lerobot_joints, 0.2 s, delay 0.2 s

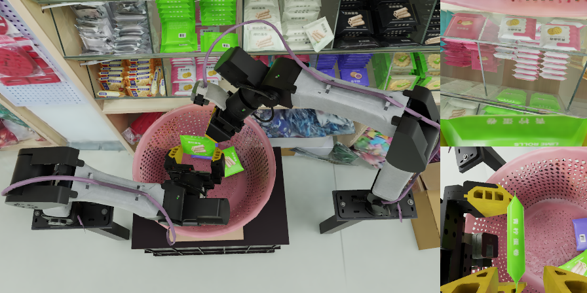R joints 60 103 88 -45 -30 -1, 153 23 198, -20 63 -75, 89 -21 -42, 30. L joints -96 103 56 -25 -73 100, 124 57 133, 94 -19 -29, 15 98 -13, 83. Camera -173 -3 979, 34 1 -94, -3 -100 -2
{"right_j1.pos": 59.6, "right_j2.pos": 103.0, "right_j3.pos": 88.4, "right_j4.pos": -44.7, "right_j5.pos": -29.7, "right_j6.pos": -1.1, "right_grip.pos": 32, "left_j1.pos": -95.6, "left_j2.pos": 103.3, "left_j3.pos": 56.4, "left_j4.pos": -25.4, "left_j5.pos": -72.5, "left_j6.pos": 100.3, "left_grip.pos": 88}

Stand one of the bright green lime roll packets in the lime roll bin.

{"right_j1.pos": 62.2, "right_j2.pos": 106.1, "right_j3.pos": 87.5, "right_j4.pos": -37.6, "right_j5.pos": -27.5, "right_j6.pos": 3.0, "right_grip.pos": 33, "left_j1.pos": -95.6, "left_j2.pos": 103.3, "left_j3.pos": 56.4, "left_j4.pos": -25.4, "left_j5.pos": -72.5, "left_j6.pos": 100.3, "left_grip.pos": 85}
